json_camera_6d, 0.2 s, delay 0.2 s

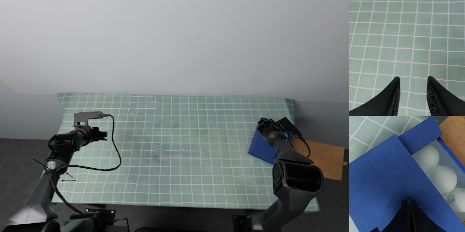R 447 93 903, 46 20 87, 48 76 -43, 0. L -332 63 800, -10 -10 99, 99 -4 10, 29. Camera 911, 0 -50 -87
{"right": {"position": [0.447, 0.093, 0.903], "rotation": [0.748, -0.614, -0.253, 0.481, 0.763, -0.432], "gripper": 0.000}, "left": {"position": [-0.332, 0.063, 0.800], "rotation": [-0.032, -0.994, -0.108, 0.994, -0.042, 0.097], "gripper": 0.029}}

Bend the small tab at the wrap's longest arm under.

{"right": {"position": [0.474, 0.088, 0.870], "rotation": [0.718, -0.649, -0.251, 0.496, 0.731, -0.469], "gripper": 0.000}, "left": {"position": [-0.332, 0.063, 0.800], "rotation": [-0.032, -0.994, -0.109, 0.994, -0.043, 0.096], "gripper": 0.030}}
